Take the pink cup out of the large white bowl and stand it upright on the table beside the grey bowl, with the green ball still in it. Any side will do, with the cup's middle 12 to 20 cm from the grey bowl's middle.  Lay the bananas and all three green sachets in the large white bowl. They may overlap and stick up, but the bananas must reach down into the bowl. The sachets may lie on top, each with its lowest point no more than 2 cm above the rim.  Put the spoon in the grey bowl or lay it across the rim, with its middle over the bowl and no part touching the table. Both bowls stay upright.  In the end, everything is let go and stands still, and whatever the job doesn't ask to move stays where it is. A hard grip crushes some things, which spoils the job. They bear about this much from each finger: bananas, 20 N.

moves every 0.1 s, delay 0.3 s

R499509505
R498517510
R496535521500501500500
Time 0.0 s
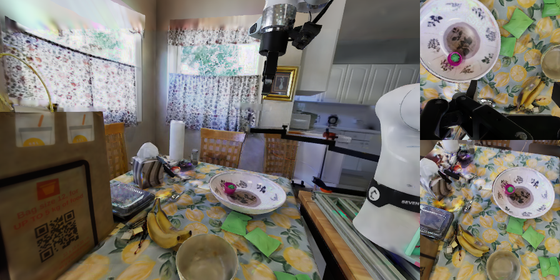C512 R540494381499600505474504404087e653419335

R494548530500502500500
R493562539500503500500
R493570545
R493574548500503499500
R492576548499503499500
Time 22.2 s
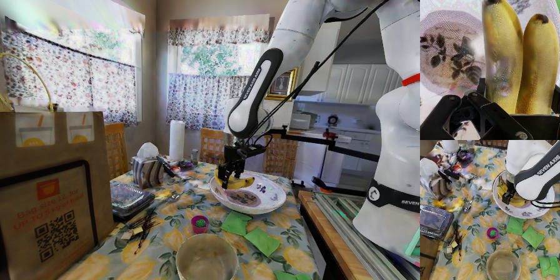C512 R532583412503600499429501430070e578428363

R518548517502498503500
R505550509502498502500
R498547505502498501500
R494537506502498501500
R494527509502498502500
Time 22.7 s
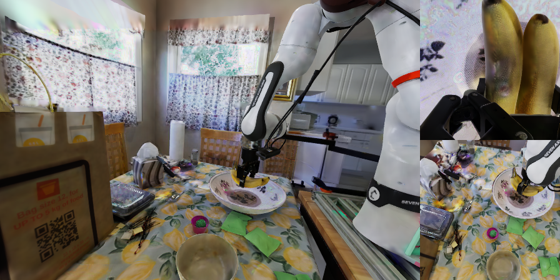C512 R548592422501600498429500429070e581430373

R495516510502498502500
R497509511502498502500
R497504510502499502500
R497502509502499502500
R498501508502499502500
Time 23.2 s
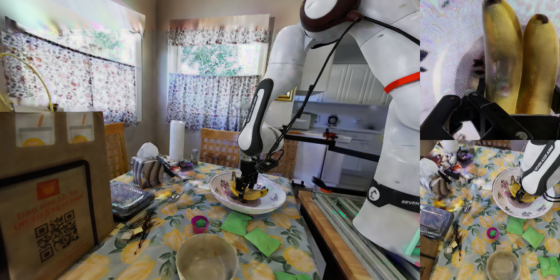C512 R547602422502600498430500429070e575437379

R499502507502499502500
R499502506
R500502504
R500502503
hold
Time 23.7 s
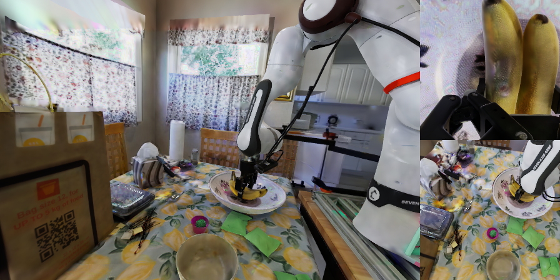C512 R547602423501600499430500429070e575438380

hold
hold
hold
hold
R500499499500500500518
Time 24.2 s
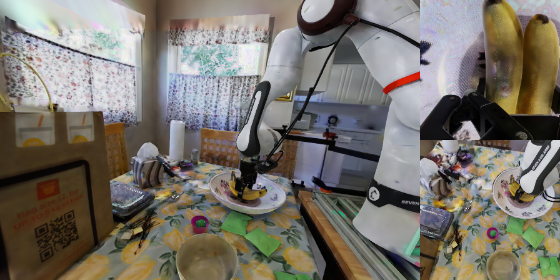C512 R546602424500600500431500428070e574439380

R500499499500500500517
R500499499500500500516
R501499499500500500507
R501499498
R501499498
R501499498
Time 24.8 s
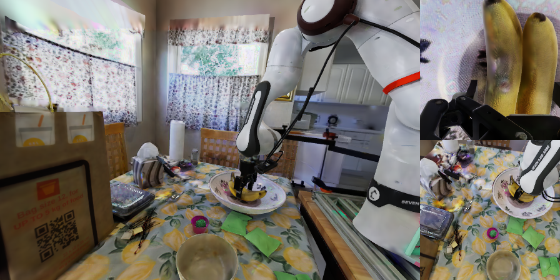C512 R546602425500600500431500428087e575438380

R501499498
R501499498
R501499498
R501499498
R502489498
R501479499
R501464495
R502452491
R503450469499501498500
R503451449500502497500
R505465426501504495500
R506479410502506494500
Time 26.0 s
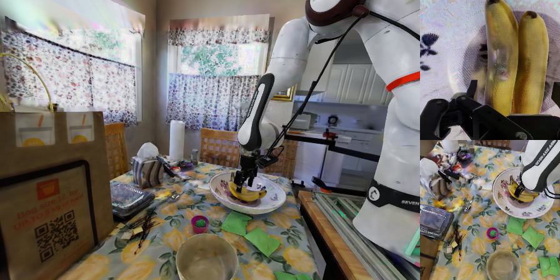C512 R546592424499600502431501428087e578432373

R507492404503507494500
R507501405504508494500
R506505411505508494500
R505508416506508495500
R503509428506507496500
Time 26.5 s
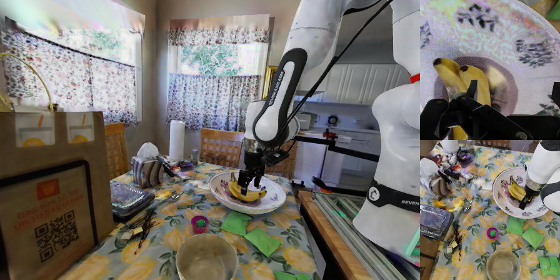C512 R546585393505600504428507431087e583423354

R502510439505506497500
R501512464504505498500
R501515483504505499500
R500513498503504500500
R499511504503504500500
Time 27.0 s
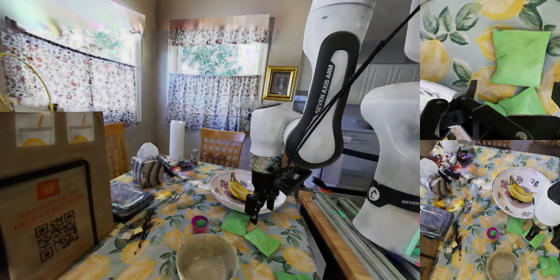C512 R547588363512599507425514435087e582422339

R498508505503503500500
R497506505502503500500
R496505504502503500500
R496504504502503500500
R496504504
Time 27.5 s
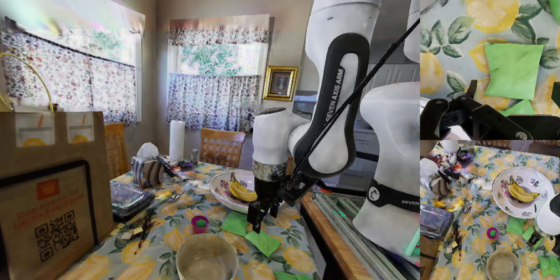C512 R548590361512599509425515436087e580423336

R496504503
R497503502
R498502501
hold
hold
